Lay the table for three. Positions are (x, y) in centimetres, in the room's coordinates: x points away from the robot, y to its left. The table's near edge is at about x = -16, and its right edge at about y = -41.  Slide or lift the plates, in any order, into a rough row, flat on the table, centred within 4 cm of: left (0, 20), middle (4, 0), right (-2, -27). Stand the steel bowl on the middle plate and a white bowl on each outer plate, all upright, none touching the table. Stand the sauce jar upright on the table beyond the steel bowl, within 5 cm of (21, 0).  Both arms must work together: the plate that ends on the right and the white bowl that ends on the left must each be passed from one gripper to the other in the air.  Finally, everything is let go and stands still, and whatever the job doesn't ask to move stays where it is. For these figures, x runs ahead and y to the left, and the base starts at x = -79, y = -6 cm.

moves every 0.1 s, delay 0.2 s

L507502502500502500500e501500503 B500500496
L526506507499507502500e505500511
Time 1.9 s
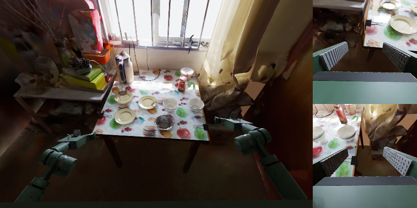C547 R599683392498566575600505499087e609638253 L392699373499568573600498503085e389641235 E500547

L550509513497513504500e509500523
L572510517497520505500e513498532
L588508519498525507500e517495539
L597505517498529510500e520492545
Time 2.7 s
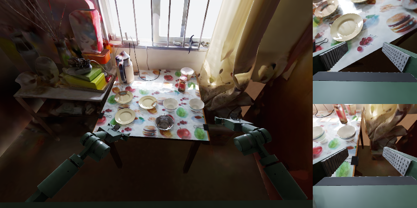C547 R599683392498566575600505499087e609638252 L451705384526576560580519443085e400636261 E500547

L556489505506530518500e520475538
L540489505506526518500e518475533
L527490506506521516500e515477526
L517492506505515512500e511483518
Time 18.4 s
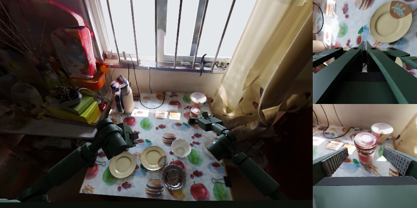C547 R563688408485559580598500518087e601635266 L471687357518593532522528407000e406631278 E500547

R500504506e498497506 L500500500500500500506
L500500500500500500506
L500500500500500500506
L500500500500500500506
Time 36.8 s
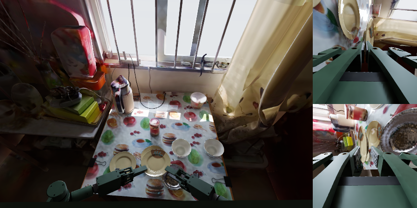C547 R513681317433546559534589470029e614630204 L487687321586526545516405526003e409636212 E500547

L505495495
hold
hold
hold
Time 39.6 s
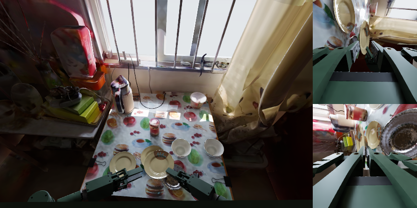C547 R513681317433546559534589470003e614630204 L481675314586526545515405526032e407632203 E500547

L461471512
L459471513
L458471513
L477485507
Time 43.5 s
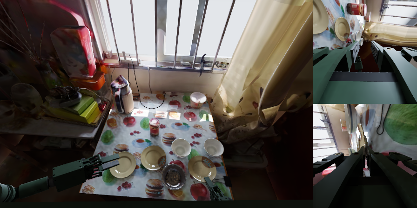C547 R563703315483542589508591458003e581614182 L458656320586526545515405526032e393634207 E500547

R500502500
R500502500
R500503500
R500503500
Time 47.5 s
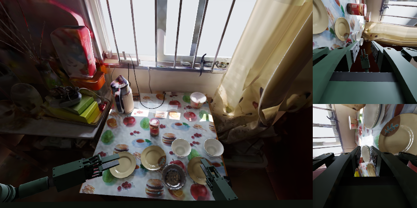C547 R556682327483542589508591458025e570609183 L458656320586526545515405526032e393634207 E500547

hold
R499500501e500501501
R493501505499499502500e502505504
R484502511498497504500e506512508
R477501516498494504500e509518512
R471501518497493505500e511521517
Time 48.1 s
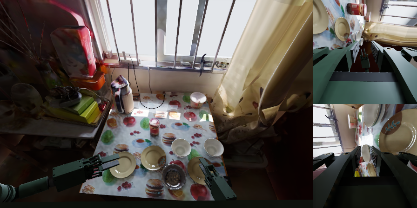C547 R554682329481543588506590457025e570610184 L458656320586526545515405526032e393634207 E500547

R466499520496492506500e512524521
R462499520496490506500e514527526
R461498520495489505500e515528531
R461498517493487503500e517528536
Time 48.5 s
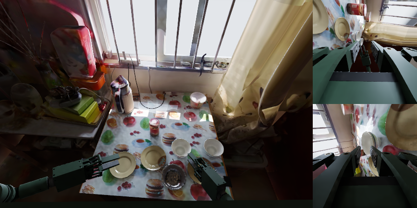C547 R540683336467546582504588452025e575620193 L458656320586526545515405526032e393634207 E500547

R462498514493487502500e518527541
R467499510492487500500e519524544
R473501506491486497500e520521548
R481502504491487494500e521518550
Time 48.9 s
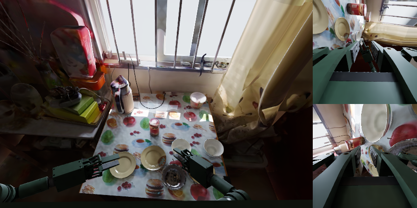C547 R522684342450554568511582443025e583632209 L458656320586526545515405526032e393634207 E500547

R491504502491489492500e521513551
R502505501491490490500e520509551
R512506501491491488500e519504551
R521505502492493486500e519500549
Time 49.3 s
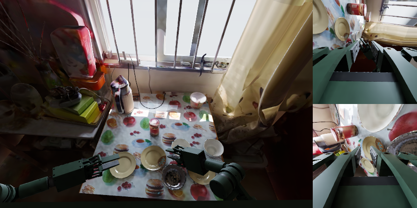C547 R515686341445568547530570435025e592639231 L458656320586526545515405526032e393634207 E500547

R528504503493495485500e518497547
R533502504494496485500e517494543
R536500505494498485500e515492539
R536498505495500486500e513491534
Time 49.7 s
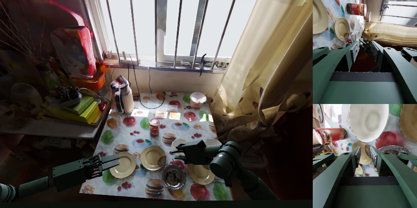C547 R525689341457585532551551431025e599639252 L458656320586526545515405526032e393634207 E500547

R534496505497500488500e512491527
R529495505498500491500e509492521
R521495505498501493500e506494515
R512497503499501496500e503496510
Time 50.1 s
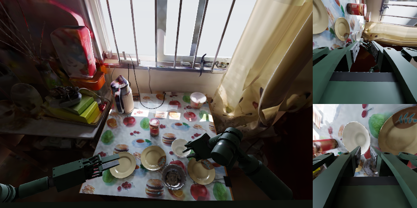C547 R541688342475594525561535429025e605635265 L458656320586526545515405526032e393634207 E500547

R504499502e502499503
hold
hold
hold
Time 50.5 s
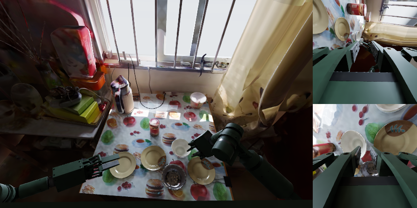C547 R545687343480595523562531428025e606634269 L458656320586526545515405526032e393634207 E500547

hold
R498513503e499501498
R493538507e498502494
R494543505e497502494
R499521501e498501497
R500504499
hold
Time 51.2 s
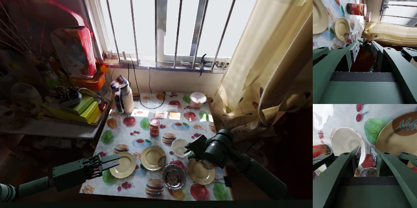C547 R543700345480595524562531428025e606634267 L458656320586526545515405526032e393634207 E500547

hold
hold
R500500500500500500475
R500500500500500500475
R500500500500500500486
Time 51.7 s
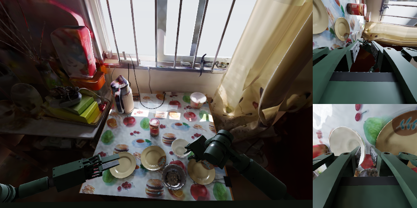C547 R543701345480595523562531428020e606635267 L458656320586526545515405526032e393634207 E500547

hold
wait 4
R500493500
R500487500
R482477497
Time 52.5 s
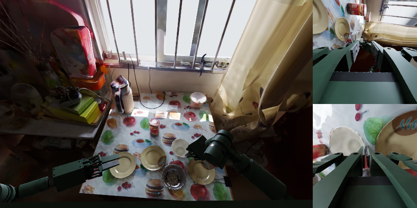C547 R543700345480595523562531428004e605634267 L458656320586526545515405526032e393634207 E500547

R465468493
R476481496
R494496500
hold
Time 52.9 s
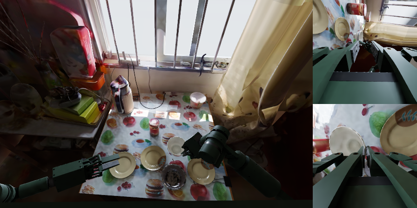C547 R535691343480595523562531428004e600633270 L458656320586526545515405526032e393634207 E500547

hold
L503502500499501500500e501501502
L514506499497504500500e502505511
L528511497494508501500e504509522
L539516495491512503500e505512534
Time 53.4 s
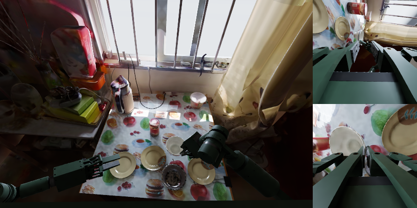C547 R534690343480595523562531428004e599633271 L460657320586527543516405527032e394635209 E500547

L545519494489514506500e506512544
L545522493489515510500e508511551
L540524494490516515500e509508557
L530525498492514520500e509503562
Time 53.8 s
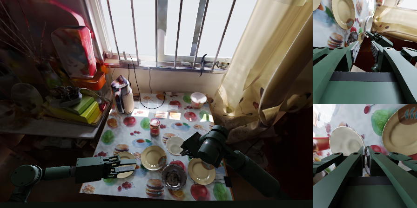C547 R534690343480595523562531428004e599633271 L477665317590539521529412538032e396640225 E500547

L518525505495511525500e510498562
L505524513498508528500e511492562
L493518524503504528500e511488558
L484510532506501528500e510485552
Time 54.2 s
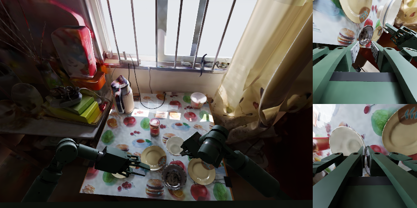C547 R534690343480595523562531428004e599633271 L488678316573568498564434539032e400640251 E500547

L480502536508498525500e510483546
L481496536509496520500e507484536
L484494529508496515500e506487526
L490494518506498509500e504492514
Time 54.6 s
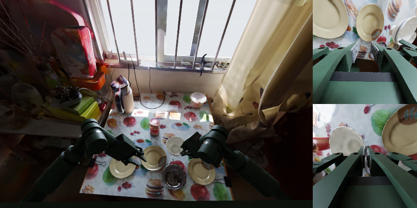C547 R534690343480595523562531428004e599633271 L480682330539592505585462536032e404634272 E500547

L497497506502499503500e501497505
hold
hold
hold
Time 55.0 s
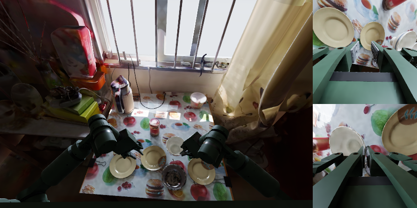C547 R534690343480595523562531428004e598633271 L477680336529595512588469537032e405631278 E500547

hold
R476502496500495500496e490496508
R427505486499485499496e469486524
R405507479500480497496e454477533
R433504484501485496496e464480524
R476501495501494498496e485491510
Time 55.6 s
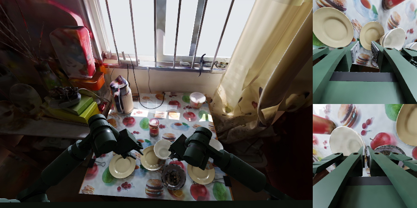C547 R513692338478596519572530437004e591630276 L477680336529595512588469537032e405631278 E500547

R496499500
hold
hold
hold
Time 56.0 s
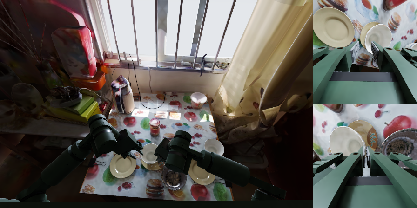C547 R502693335478596518578528445004e583625281 L477680336529595512588469537032e405631278 E500547

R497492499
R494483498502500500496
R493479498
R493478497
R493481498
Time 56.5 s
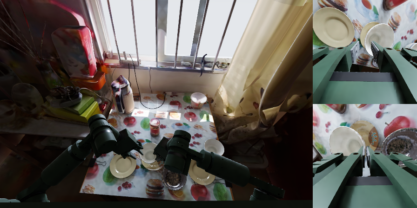C547 R501688335479596520578529445004e582625282 L477680336529595512588469537032e405631278 E500547

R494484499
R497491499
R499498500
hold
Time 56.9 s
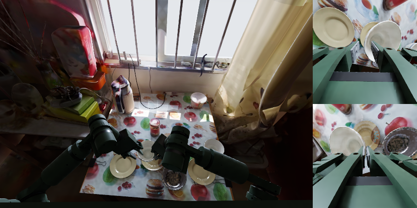C547 R498681334478596520578529445004e579623283 L477680336529595512588469537032e405631278 E500547

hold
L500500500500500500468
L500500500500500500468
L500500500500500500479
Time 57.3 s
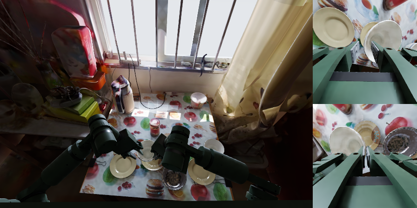C547 R498680334478596520578529445004e579623284 L477680336529595512588469537026e405631278 E500547

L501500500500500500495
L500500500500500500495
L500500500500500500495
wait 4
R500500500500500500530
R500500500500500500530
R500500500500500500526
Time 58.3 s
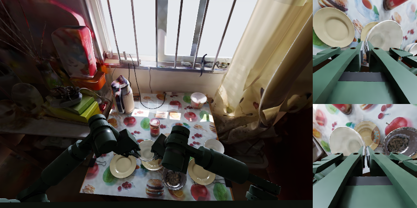C547 R498681334478596520578529445006e579623284 L477681336528595512588469537006e405631278 E500547

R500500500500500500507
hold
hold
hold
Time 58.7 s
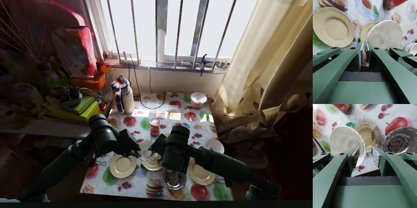C547 R498681334478596520578529445033e579623284 L477681336528595512588469537006e405631278 E500547

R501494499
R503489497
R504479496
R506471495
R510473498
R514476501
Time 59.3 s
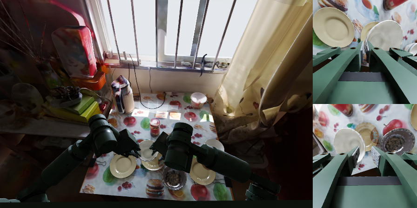C547 R500674332479596520579529445033e579622285 L477681336528595512588469537006e405631278 E500547

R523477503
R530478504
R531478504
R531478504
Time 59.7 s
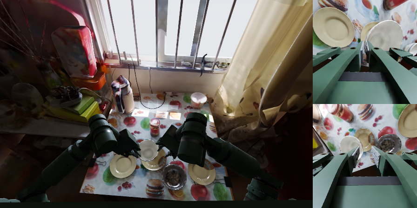C547 R508663332478596520578529445033e582621287 L477681336528595512588469537006e405631278 E500547

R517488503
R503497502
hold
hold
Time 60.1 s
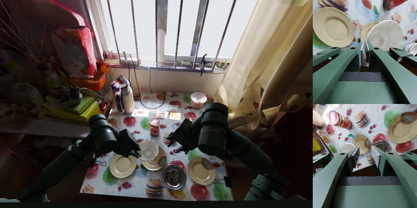C547 R518656334478595520578529445033e587621289 L477681336528595512588469537006e405632277 E500547

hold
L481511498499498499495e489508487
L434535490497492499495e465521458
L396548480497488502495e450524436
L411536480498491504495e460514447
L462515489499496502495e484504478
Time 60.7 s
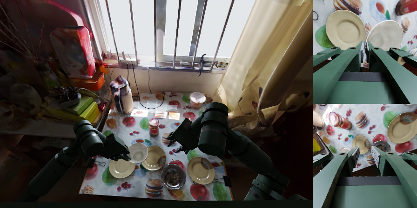C547 R518656334478595520578529445033e587621289 L457690333528595512584470544006e397636268 E500547

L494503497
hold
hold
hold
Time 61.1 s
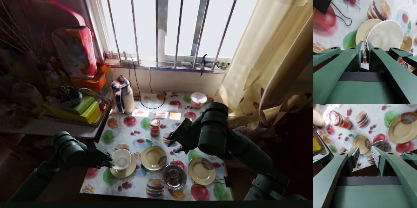C547 R518656334478595520578529445033e587621289 L441696329525596513582472549006e388639256 E500547

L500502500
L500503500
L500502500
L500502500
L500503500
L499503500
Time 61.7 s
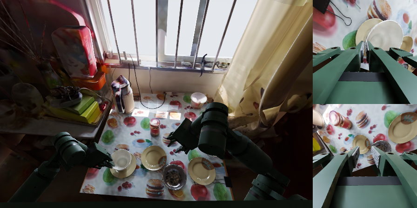C547 R518656334478595520578529445033e587621289 L441697329525596513582472549006e388639256 E500547

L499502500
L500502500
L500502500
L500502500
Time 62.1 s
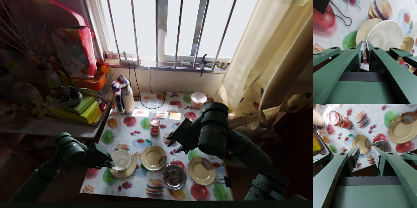C547 R518656334478595520578529445033e587621289 L441698329525596513582472549006e388639255 E500547

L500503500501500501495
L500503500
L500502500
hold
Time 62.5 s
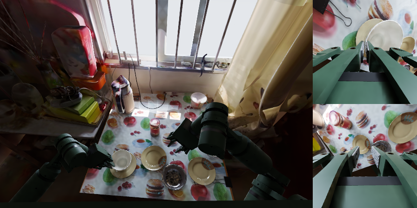C547 R518656334478595520578529445033e587621289 L441699330524596513583472549006e388639255 E500547

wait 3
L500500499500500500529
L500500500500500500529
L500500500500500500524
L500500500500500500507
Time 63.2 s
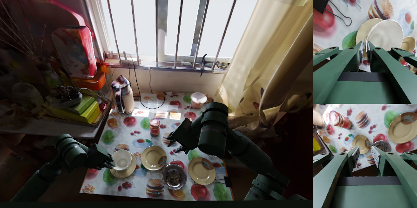C547 R518656334478595520578529445033e587621289 L441700330524596513583472549018e388639254 E500547

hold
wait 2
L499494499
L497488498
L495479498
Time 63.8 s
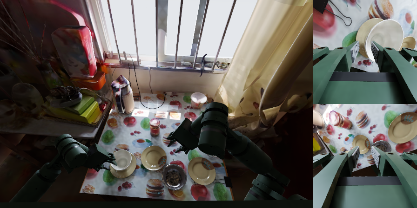C547 R518656334478595520578529445033e587621289 L441699329524596513583472549032e388639255 E500547

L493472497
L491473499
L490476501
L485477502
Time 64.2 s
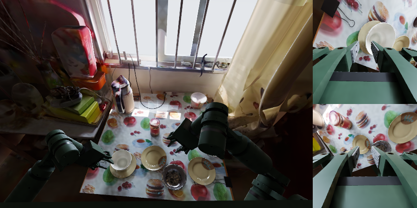C547 R518656334478595520578529445033e587621289 L438690328524596513583473549032e387639257 E500547

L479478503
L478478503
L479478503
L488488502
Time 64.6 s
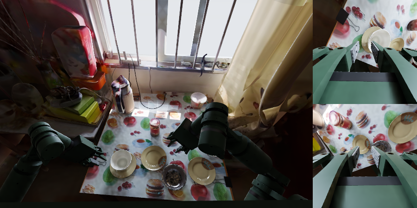C547 R518656334478595520578529445033e587621289 L431680328524596513583473549032e385638260 E500547

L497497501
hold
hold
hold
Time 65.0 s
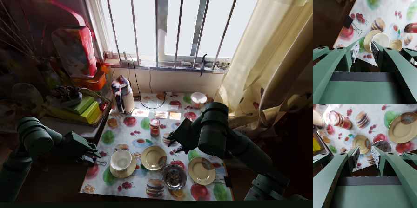C547 R518656334478595520578529445033e588621289 L426675329524596513583472549032e383636262 E500547

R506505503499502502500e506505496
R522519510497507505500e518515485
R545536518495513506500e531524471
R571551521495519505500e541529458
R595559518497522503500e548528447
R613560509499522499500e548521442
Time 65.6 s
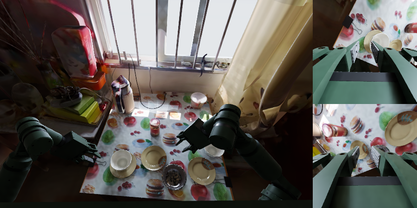C547 R532667340474595519567532433033e597628280 L426675329524596513583472549032e383636262 E500547

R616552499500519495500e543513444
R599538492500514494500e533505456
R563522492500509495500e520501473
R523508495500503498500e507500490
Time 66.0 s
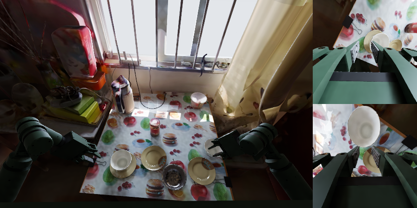C547 R579690344483595526545531416033e616636258 L426675329524596513583472549032e383636262 E500547

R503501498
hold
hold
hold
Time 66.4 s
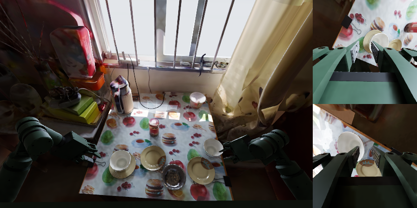C547 R590694343487596527541530414033e620637252 L426675329524596513583472549032e383636262 E500547

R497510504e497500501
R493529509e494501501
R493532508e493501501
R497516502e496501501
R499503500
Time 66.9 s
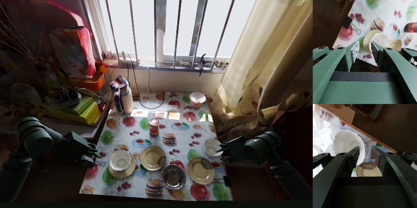C547 R588701346487595527541530414033e619637252 L426675329524596513583472549032e383636262 E500547

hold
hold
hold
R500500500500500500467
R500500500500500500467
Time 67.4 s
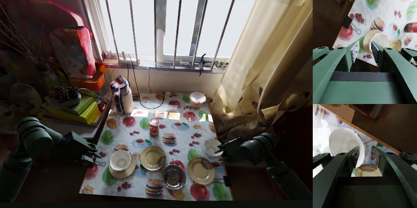C547 R588704346487596527541530414033e618637252 L426675329524596513583472549032e383636262 E500547

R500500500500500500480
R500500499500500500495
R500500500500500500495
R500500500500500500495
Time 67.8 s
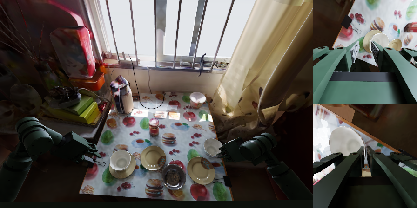C547 R588704346487595527541530414006e618637252 L426675329524596513583472549032e383636262 E500547

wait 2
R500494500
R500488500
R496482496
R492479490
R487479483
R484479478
